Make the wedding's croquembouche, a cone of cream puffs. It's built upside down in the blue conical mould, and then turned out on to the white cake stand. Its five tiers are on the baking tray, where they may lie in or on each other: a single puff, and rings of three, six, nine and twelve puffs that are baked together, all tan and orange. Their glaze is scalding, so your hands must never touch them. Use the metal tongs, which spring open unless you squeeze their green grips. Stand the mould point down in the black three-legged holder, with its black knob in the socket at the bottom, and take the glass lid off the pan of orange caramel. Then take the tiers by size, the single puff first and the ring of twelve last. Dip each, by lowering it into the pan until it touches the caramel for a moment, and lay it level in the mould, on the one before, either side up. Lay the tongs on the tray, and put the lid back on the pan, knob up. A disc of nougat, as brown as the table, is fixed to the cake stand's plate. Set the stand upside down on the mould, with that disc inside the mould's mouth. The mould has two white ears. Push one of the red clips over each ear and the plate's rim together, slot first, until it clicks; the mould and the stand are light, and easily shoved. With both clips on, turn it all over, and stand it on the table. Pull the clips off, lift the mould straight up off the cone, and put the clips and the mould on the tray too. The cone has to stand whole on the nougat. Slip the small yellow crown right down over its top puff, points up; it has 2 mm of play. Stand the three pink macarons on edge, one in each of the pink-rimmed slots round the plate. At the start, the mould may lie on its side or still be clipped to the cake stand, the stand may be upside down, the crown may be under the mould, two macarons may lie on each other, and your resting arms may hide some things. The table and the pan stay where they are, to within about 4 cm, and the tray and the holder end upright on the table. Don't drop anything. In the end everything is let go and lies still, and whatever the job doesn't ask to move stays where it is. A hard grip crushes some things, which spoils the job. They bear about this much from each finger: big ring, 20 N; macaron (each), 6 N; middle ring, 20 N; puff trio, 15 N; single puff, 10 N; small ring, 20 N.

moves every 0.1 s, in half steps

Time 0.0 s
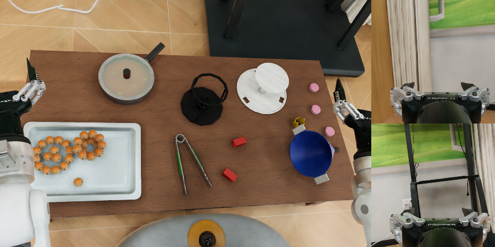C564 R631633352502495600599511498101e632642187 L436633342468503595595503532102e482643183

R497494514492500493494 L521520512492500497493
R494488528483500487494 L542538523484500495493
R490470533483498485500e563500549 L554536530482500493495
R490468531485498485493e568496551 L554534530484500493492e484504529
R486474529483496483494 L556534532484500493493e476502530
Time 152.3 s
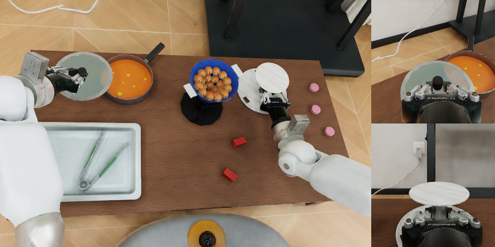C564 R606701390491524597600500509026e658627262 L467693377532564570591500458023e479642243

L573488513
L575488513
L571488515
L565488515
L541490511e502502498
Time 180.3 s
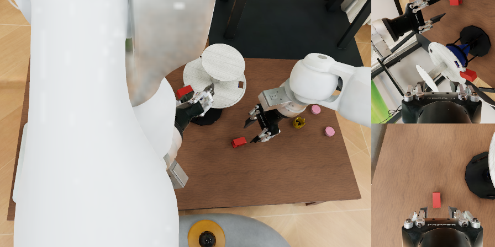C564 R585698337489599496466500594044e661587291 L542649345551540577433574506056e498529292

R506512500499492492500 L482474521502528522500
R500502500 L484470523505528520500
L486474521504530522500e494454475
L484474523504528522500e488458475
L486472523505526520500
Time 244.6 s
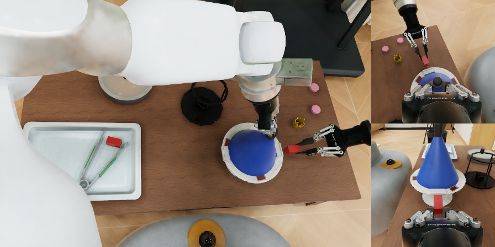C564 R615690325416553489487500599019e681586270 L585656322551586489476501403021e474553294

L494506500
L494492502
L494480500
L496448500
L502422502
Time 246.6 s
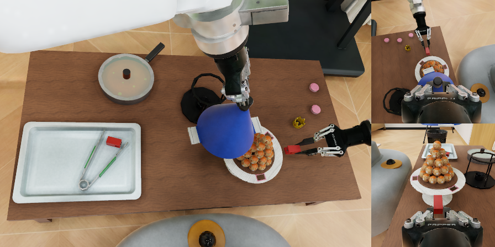C564 R615690325416553489487500599019e681586270 L555622321550586495488501401021e450529272

L442490496502494498490
L426488499500490500490e458488449
L458490499e480482466
L456492499502496500490
L442494498502494498490
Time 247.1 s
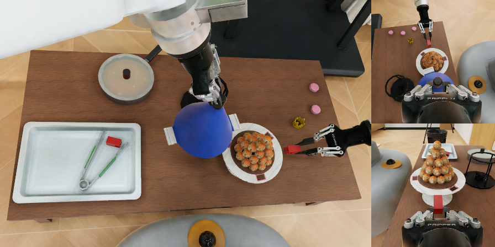C564 R615690325416553489487500599019e681586270 L540620321550586498494501400021e442528263

L428492499500492498490
L458492497
L460498499502494498490
L444504498502494500490
L432508499500492500490e469510456
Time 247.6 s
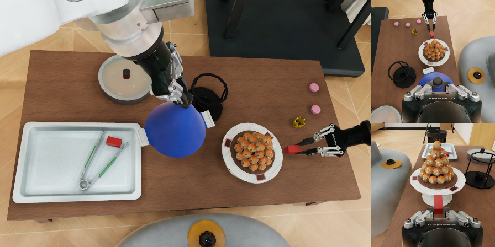C564 R615690325416553489487500599019e681586270 L525622320550586501500501400021e433530253

L436512499500492498490
L434518499500490498490
L436520497500492498490
L440526498502492500490
L442532500502492500490
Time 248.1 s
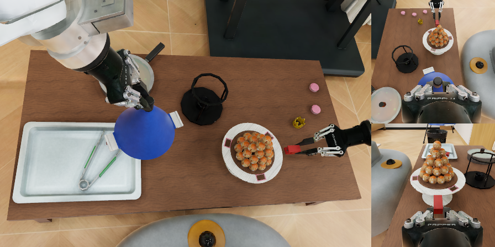C564 R615690325416553489487500599019e681586270 L509628320550586505508502400021e426536243

L444536500500492498490
L466520500
L466524500500494500490
L456532501502494500490
L444542498500492498490e480540470
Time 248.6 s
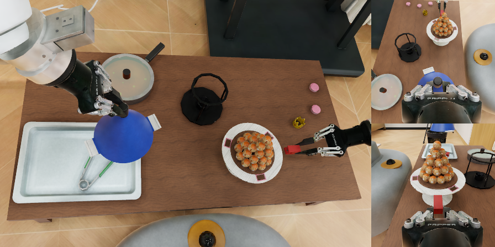C564 R615690325416553489487500599019e681586270 L497637320550586509514502401021e422541237

L464526499500494498490e485532481
L466524502500494498490
L456530503502494500490
L442542500500490500490
L464526499500494498490
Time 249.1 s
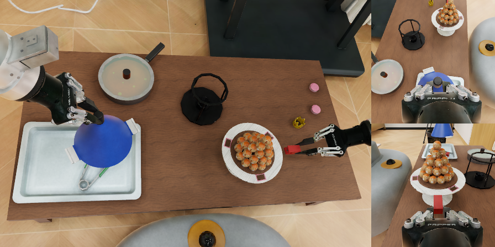C564 R615690325416553489487500599019e681586270 L485645319550586511520502402021e419547232

L464526501500494498490
L452534503500494500490
L440546500500490500490
L462528501500494500490e493524485
L462526501500494500490e495524488
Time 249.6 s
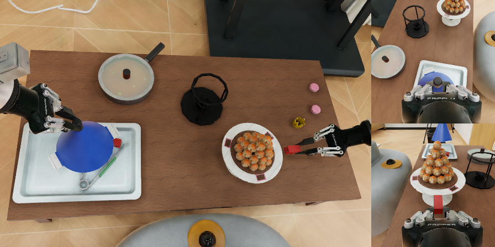C564 R615690325416553489487500599019e681586270 L474654319549586514525501403021e418552229

L456530505502492498490
L446538502502492498490
L462528499500494500490
L468522502
L472520504500496500490
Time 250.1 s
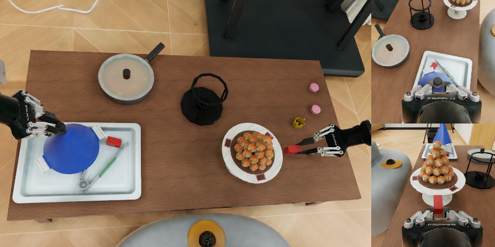C564 R615690325416553489487500599019e681586270 L464661319549586517530502404021e417554227

L470520502
L478514502502496498490
L482510503
L486510501500496500490
L488508501
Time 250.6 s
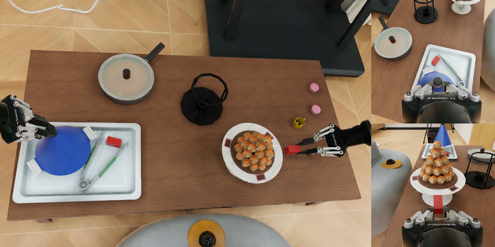C564 R615690325416553489487500599019e681586270 L459665319548586518532502405021e417555227

L490506501
L490506503
L490506503
L494504504
L498500504
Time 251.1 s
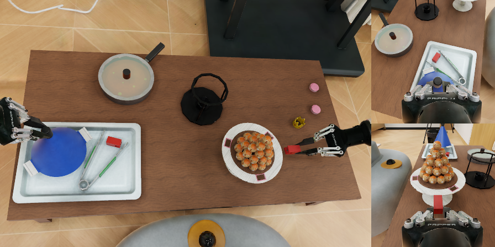C564 R615690325416553489487500599019e681586270 L456667318548586518533502406021e417556228

L502496504e498508494
L502496504e498508494
L502496504
hold
hold
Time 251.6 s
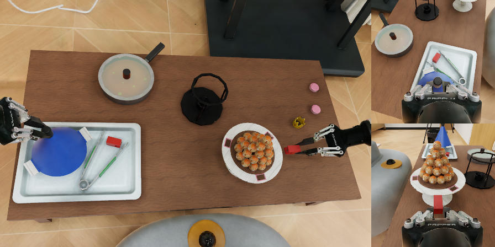C564 R615690325416553489487500599019e681586270 L457667319548586518533502406021e417557227

hold
hold
hold
hold
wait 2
L502516500
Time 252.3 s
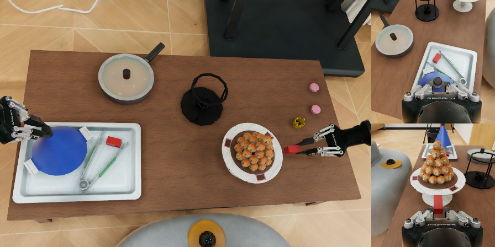C564 R615690325416553489487500599019e681586270 L457667319548586519533502406021e417557228

L502528502498502502490
L504530500496502504490
L502524502496502504490
L500514500
L500512500
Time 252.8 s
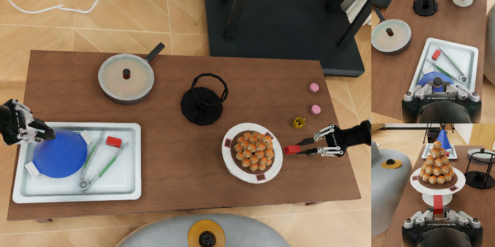C564 R615690325416553489487500599019e681586270 L457672320547587516532500405021e418557233

L500514500
L502516498
L500516498
L500516498
L498512500
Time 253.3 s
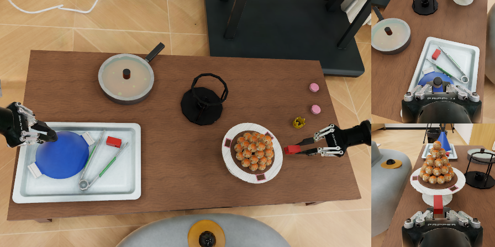C564 R615690325416553489487500599019e681586270 L458675320547587516531500405021e419557234

L496508500
L496506498
L496504498500500500524
L496504498500500500524
L498504500500500500520
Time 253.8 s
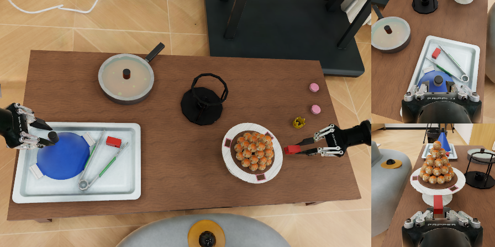C564 R615690325416553489487500599019e681586269 L457676319547587516531500405040e419557234

L502500500500500500506
hold
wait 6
R488456497 L490474497
R474412496 L480448495
R464386497502500500490 L474434504
